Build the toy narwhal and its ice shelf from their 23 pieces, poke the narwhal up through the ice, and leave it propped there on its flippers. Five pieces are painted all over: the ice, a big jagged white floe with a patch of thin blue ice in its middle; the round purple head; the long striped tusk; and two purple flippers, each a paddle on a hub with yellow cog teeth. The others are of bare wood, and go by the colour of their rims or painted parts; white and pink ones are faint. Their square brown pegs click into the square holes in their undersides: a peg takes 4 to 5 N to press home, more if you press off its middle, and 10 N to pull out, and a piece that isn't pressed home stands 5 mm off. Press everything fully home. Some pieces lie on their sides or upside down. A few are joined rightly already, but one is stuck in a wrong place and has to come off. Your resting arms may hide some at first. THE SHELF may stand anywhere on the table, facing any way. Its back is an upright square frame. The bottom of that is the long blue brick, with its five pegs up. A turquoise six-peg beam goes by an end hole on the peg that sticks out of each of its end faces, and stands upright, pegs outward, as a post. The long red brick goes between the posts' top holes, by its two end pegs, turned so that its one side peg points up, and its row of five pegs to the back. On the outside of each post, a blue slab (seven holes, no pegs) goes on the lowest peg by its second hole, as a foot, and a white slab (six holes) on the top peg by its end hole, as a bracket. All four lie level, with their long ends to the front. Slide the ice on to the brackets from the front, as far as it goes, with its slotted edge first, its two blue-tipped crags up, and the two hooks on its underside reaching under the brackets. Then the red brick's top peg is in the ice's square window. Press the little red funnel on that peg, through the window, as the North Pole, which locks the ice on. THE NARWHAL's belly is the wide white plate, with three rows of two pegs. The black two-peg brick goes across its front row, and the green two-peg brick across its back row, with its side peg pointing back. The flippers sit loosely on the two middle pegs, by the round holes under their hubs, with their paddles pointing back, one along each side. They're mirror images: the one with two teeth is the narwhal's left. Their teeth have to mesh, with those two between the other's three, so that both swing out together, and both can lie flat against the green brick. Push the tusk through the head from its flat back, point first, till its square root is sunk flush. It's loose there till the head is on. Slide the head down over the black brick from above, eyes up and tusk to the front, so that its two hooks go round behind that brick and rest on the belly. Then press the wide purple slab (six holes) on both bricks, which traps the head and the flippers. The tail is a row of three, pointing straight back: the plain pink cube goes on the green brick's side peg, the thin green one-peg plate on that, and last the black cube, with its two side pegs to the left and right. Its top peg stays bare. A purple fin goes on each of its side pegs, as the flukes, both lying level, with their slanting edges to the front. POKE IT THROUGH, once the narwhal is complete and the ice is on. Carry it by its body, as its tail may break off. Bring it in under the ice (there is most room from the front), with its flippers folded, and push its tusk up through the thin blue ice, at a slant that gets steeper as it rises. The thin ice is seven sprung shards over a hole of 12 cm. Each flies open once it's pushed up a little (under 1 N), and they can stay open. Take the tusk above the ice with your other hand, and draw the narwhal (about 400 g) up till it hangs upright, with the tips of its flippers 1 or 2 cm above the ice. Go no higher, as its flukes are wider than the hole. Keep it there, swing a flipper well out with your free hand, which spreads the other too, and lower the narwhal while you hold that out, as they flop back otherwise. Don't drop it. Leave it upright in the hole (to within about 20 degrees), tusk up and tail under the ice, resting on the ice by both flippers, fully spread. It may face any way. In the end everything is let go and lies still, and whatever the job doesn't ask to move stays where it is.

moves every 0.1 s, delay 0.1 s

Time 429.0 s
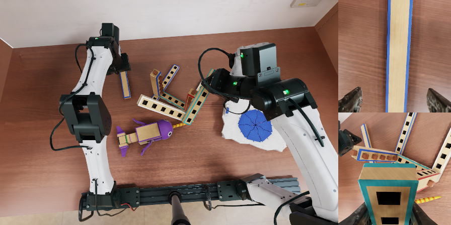C571 R530631321451574546580559491031 L445679364491596526596502526058

L501508499
L501505499
L500502500
hold
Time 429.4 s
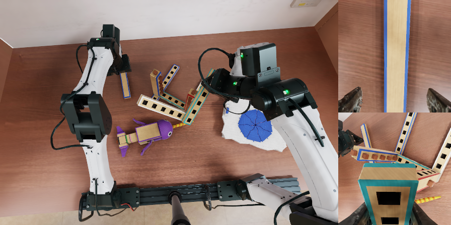C571 R530631321451574546580559491031 L445681364491597525597502525058

hold
L494514503500499500500
L489525506500498499500
L487529504
L489529501497498500500
L490522502
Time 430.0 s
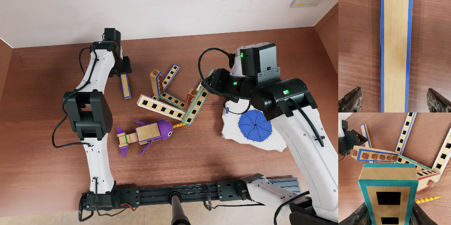C571 R530631321451574546580559491031 L444689366492597525597502526058

L492517504
R500501500 L493515503
L493512502
L496507501500500500500
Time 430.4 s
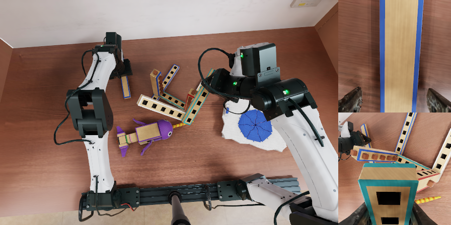C571 R529631321451574546580559491031 L444694367492597524597502526058

L499503500
L502501500
L503501500500501500500
L503500500
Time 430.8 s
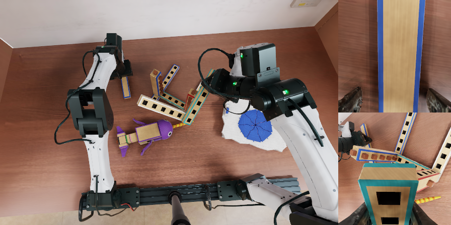C571 R529631321451574546580559491031 L444695367492597525597502525058

L503500500
L503500500
L503501500
L502500500
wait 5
L501500500500501500460
L501500500500500500460
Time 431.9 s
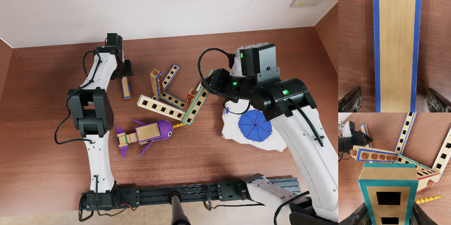C571 R529631321451574546580559491031 L445695367492597525597502525039

L500500500500500500462
L500500500500500500470
L500500500500500500470
L500500500500500500469
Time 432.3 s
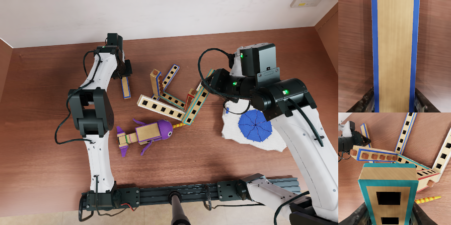C571 R529631321451574546580559491031 L445695367492597525597502525031

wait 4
R497493492506495502490 L501471504503500499490
R493487485512490504490 L502442508507501498490
R491487479517487504490 L504434495506501492490
R489490478520486504490 L505433482506501487490
R487499477520485503490 L514426465506503481490
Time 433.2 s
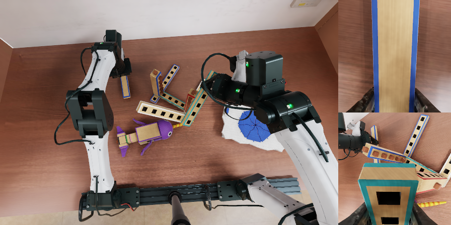C571 R528628317442562553576564508031 L447687363498598522597497523031

R487504476521484503490 L522422456506504477490
R486505475522484503490 L528420452506505475490
R486504473523483503490 L533422450506506473490
R485503473523483503490 L535426448506507472490
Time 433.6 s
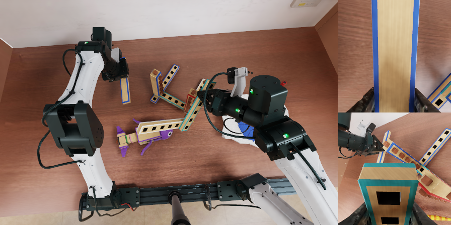C571 R524629310430543558568564535031 L455667347521595523595475519031

R485504474523483502490 L535429446505507472490
R485504475522484502490 L535431444504508472490
R485505475522484502490 L536431443504508472490
R484505476523484502490 L540432442504509472490
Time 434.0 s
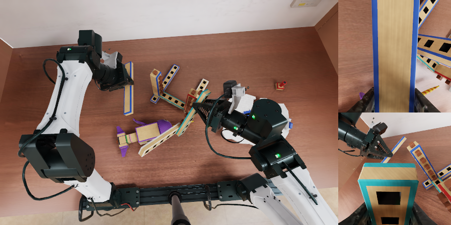C571 R520629303419522554557554562031 L465649329546587519586451514031

R484505476523484502490 L545432439504511471490
R482511479521485501490 L544434438503511471490
R481515482519485501490 L542435437503511471490
R480514483519485501490 L541437436502511471490
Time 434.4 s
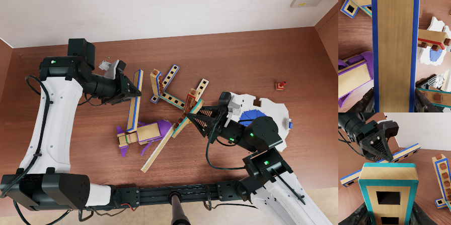C571 R515629295410502544542537583031 L476633310568572513572431508031

R480511483519486501490 L540438435501511471490
R480509486518487501490 L538444438500509472490
R481507490517488501490 L536450442498507474490
R482495498516491501490 L533464454498505478490
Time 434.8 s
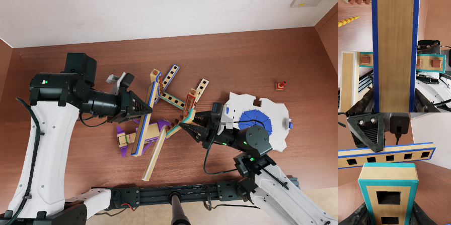C571 R509629291405488528526517595031 L488619291584554504554416502031

R482485503514493502490 L530475464498504482490
R485484508509499501490 L522488477498501489490
R487484513505503501490 L515496484496498495490
R493495511500504500490 L509497491495499497490
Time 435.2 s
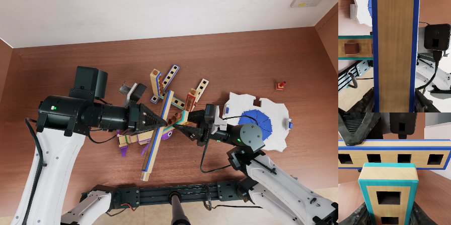C571 R504628290403485520519509598031 L496617285590544502544410497031

R498506510496505500490 L506496494494500496490
R499506508496504500490 L503496497496501496490
R500506507496504500490 L503496498497501496490
R500505506497504500490 L502494497499501496490
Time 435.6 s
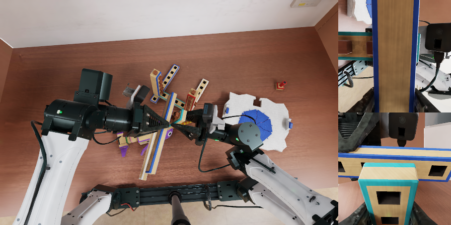C571 R504629291403486521520510597031 L497618284590543500543410501031

R500504506497504500490 L502493495500501496490
R499503506497504501490 L502492495500501496490
R499502506498503501490 L502492495500501497490
R499502506498503500490 L501492495500501497490
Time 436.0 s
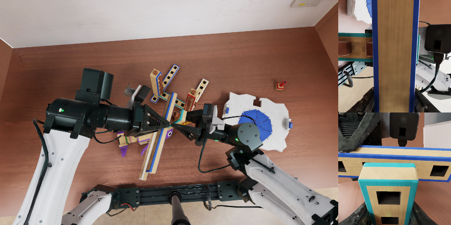C571 R504629291403485522520510597031 L498618285590543500543410501031

R499504507497503500490 L501492495500501497490
R499503507497503500490 L501492496500500497490
R499503507497503500490 L501492496500500497490
R500503506497503500490 L501492496500501497490
R500503507497503500490 L501492496500501497490
R500503506497503500490 L501492496500501497490
R500503506497503500490 L501491495500501496490
R500503507497503500490 L501491495501501496490
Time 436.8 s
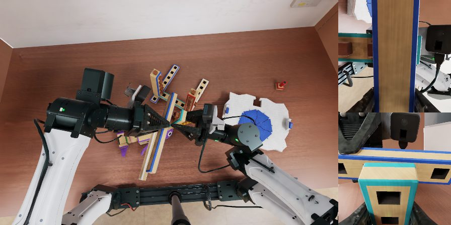C571 R504629291403485522520511597031 L498618285590543500543410502031

R500503507497503500490 L501491495501501496490
R500503506498503500490 L501491495501500497490
R500503506498503500490 L501491495501500497490
R500503507498503500490 L501489491501499497490
R500503507498503500490 L500488486502498497490
R500503506498503500490 L500487483502497498490
R500503506497503500490 L499486483502496498490
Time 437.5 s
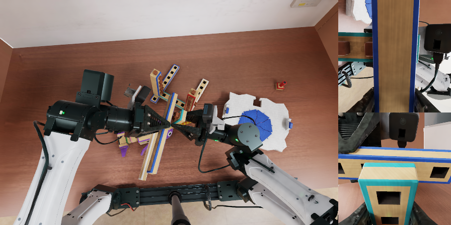C571 R504629291403485522520511597031 L498617283591542501542409501031

R500503506498503500490 L499489487501497499490
R500502504499502500490 L499495493
R500501501499501500490 L500499498
R500501500500500500490 L500501500500500500490
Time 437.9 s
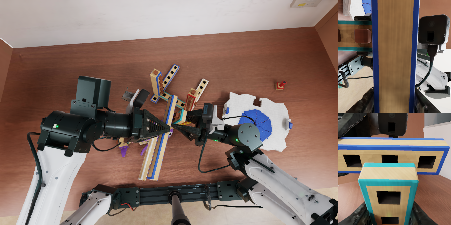C571 R504629291403485522520511597031 L498616281591542504542409501031

L501500499
L501499499
R500500502 L501497498
R501500503 L500497498
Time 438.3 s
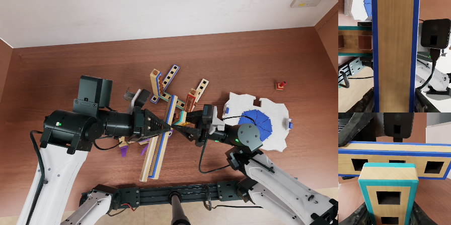C571 R504629290403485520519510598031 L498617282591542503542409502031

R501500503 L500497498
R501500503 L500497498
R500500503 L500497498
R500500503 L500497498
R500500503 L500497498
R501500503 L499497498
R501500503 L499497498
R501500503 L500497498
R500500502 L499497498
R500500502 L499497498
R500500503 L499497498
R501500503 L501498499501501499490
R500501504 L502500500
R500501503 L502500500
R500501503
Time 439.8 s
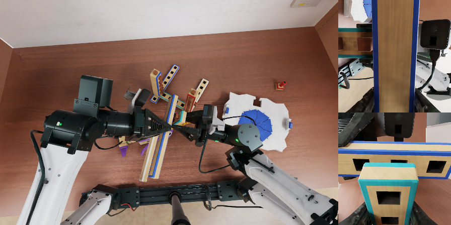C571 R504629290403485520519510598031 L499617282591542503542409501031

R500501504
R500501504
R500502504
R500501504
R500501504
R500501503
R500501503
R500501503
R500501503
R500501503
R500501504
R500502504
R500502504 L501500500
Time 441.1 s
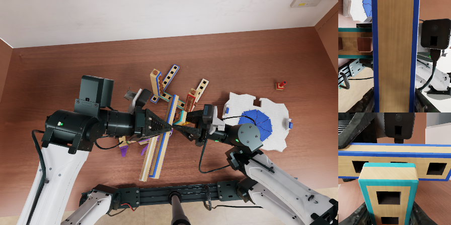C571 R504629290403485520519510598031 L499617282591542503542409500031

R500502503
R500501502
hold
R500501502
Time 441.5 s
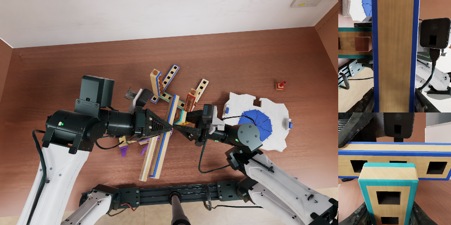C571 R504629290403485521519510598031 L499617282591541502541409500031

R500501502
R500501502
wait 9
L501500499500501500490
R500500502500501500490 L502501498
R500500502 L502501498
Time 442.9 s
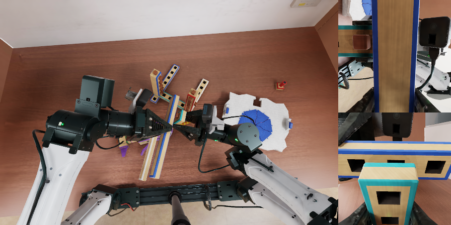C571 R504629291403485521520511597031 L500617282591541502541409500031

R500500501
hold
hold
hold
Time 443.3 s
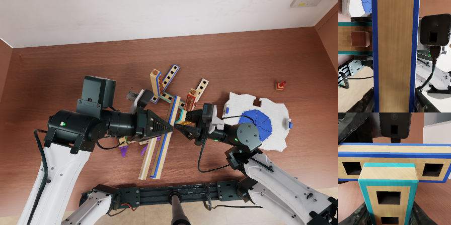C571 R504630291404485522521511597031 L500617282591541502541409500031

hold
R500500500
R501501501500501500490 L500500500
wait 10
L501500499500501500490
L502500498
L502500498
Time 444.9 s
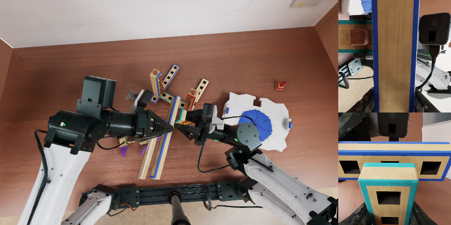C571 R504630291404485523521511597031 L500617281591541501541409500031

L502500498500502500490
R499499500 L502501498
R499499499 L502501498
L502501498
L502501498
L502501498
L502501498
L502501499
L502501499
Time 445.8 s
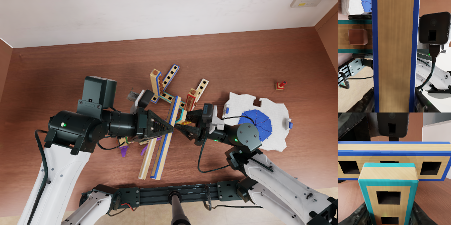C571 R504630291404485523521511597031 L500617281591542501542409499031

L502500499
L502500499
hold
R500500502
